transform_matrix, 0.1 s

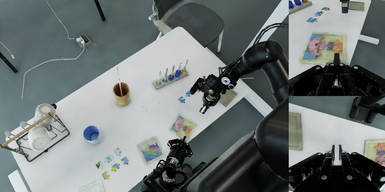R 274 -253 47, -6 -3 -100, -26 96 -2, 12. L 221 -63 33, 35 -80 -50, -92 -40 0, 0. Camera 157 236 1108, 32 -24 -92, -60 -80 0
right matrix: -0.963 -0.264 -0.059 0.274 -0.263 0.964 -0.032 -0.253 0.065 -0.016 -0.998 0.047; gripper: 0.012
left matrix: 0.198 -0.916 0.349 0.221 -0.454 -0.402 -0.796 -0.063 0.869 -0.001 -0.495 0.033; gripper: 0.000

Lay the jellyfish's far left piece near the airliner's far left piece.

right matrix: -0.954 -0.289 -0.076 0.272 -0.287 0.957 -0.034 -0.217 0.082 -0.010 -0.997 0.046; gripper: 0.011
left matrix: 0.203 -0.915 0.349 0.219 -0.451 -0.404 -0.796 -0.067 0.869 0.004 -0.495 0.031
